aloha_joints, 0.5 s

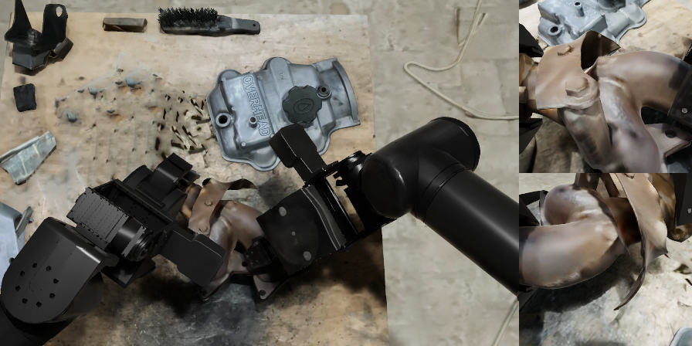R joints -59 -19 94 -70 -89 58 21, 318 23 75, -40 52 -75, 60 -48 -65, 50. L joints 15 31 -25 -120 -72 15 -65, 371 168 90, 46 -15 -87, -82 30 -48, 61. Camera 183 -5 972, 27 7 -96, 26 -97 0
[0.256, 0.540, -0.433, -2.096, -1.258, 0.265, -1.134, 0.59, -1.037, -0.337, 1.648, -1.229, -1.560, 1.019, 0.362, 0.47]

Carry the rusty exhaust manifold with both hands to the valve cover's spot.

[0.350, 0.332, -0.538, -2.130, -1.572, 0.534, -1.196, 0.19, -1.150, -0.290, 1.817, -1.193, -1.275, 0.967, 0.772, 0.06]
